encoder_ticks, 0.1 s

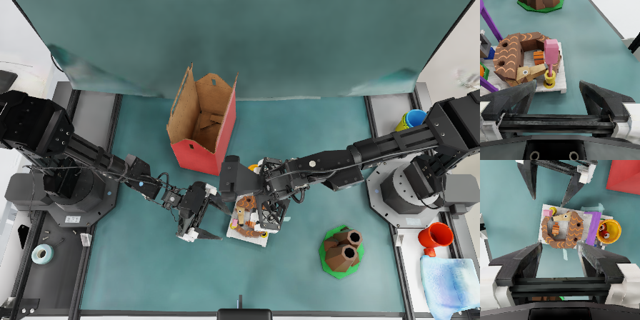R joints 15 6 1 -8 68 21, -89 -33 204, 4 30 -95, 100 -7 2, 49. L joints -9 9 53 18 -32 -10, -103 56 62, -30 -81 -51, -94 35 0, 63. Camera -304 -1 906, 42 1 -91, 0 -100 -1
2220,2118,2054,1953,2817,2289,49,1943,2145,2646,2257,1686,1936,63

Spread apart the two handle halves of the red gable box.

2220,2118,2054,1953,2817,2289,50,1964,2038,2696,2320,1733,1888,65
